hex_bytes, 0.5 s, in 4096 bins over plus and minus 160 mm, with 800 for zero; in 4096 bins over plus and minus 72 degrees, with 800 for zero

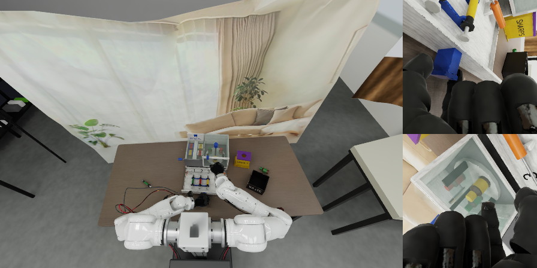R 77 1156 575, -9 96 26, 2 26 -97, 31, tips -28 -131 197, -4 -165 186, -18 -126 102, 0 -129 94, 5 -127 81. L -19 1282 434, 5 74 67, 100 0 -7, 33, tips -26 140 192, -12 172 189, -16 121 101, -5 122 92, 9 124 83. Camera 1317, -2 78 62, 100 3 0

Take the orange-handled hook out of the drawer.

7C67F090581F7EA814AF58008008008008008008008008008008008008008008008087FD7458028017FB990800800800800800800800800800800800800800800800
